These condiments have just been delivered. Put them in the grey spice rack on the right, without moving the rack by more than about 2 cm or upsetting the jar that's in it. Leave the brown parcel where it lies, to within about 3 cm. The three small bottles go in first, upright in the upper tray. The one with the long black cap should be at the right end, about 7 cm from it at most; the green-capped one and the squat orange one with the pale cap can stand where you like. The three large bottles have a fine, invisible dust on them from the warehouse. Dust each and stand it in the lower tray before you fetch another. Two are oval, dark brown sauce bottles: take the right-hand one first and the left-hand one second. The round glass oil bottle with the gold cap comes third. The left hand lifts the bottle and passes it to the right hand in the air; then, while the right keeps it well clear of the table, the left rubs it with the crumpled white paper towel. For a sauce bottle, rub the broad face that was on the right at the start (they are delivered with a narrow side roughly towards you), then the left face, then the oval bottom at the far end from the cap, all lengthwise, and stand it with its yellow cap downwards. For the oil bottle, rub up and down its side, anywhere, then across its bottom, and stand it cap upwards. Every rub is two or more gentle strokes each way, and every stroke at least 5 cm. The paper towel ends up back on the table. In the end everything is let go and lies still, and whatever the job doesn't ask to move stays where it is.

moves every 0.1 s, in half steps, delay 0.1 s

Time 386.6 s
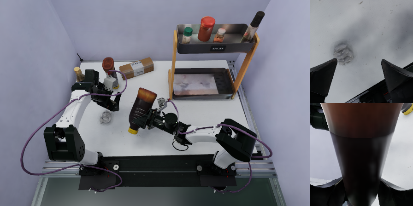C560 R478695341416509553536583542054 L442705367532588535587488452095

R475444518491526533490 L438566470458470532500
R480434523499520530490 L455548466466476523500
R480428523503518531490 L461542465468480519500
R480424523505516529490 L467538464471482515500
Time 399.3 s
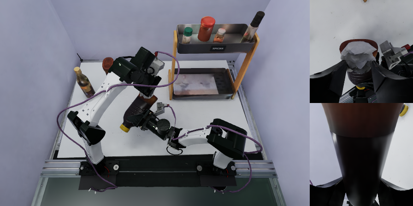C560 R473691343425504566528592526054 L495667365534585540575501434049

R500488502 L468522462
R500488502 L451534443
R503478509505504507490 L439536429
R509472522505508509490 L444534434
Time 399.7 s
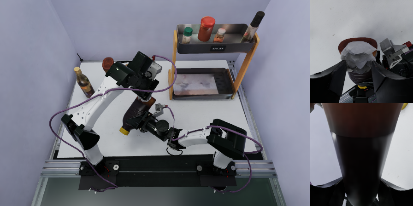C560 R471694339422507562529592526054 L490671360535584541575501434049

R512470528505512509490 L444540434495500503490
R510470526504512511490 L442542432493500503490
R508470524504512511490 L449536441493500505490
R507468521504510513490 L459526455493500505490
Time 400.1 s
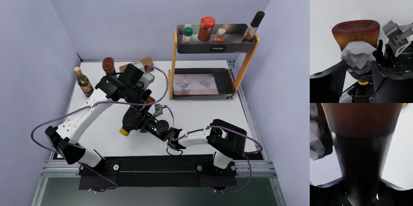C560 R472694340423507563530591527054 L483676351535584542575501434049

R505470517504508513490 L473516469493500505490
R503478509502504511490 L498502498493500505490
R498480502500500510490 L515490519491500507490
R497482495500498510490 L534476538493500505490
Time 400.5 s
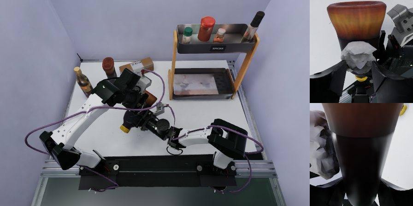C560 R473692344426505567531591526054 L483676351535584541575501434049

R493486491501496508490 L546466552495500503490
R487490480501492508490 L542466550
R483492471501486506490 L546462552
R484494473501486504490 L546464552
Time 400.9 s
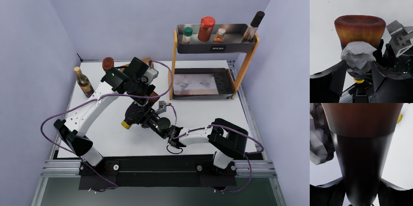C560 R475690346429504571529592525054 L490671360534585541575501434049

R486496475502488502490 L536474540
R489498482502490502490 L522486524
R492496485502492500490 L511494510
R492498487504492501490 L490508486
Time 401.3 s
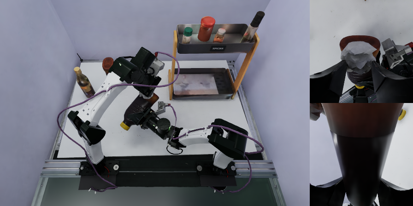C560 R474690344427504568528593525054 L495667365534586539575501434049

R495498493 L473520467
L456534448
R503488507508502503490 L446536434
R511480522507510507490 L450536437
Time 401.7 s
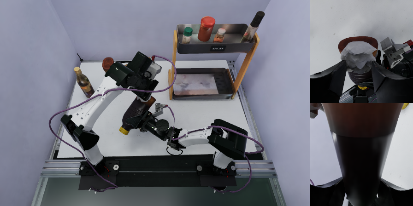C560 R471693340422507562528593525054 L491670361534584542576502435049

R515476533507516509490 L448542435493502503490
R515474535506518511490 L444548432491502505490
R513474531504516513490 L451542441491502505490
R512472526504514513490 L461534451489502506490
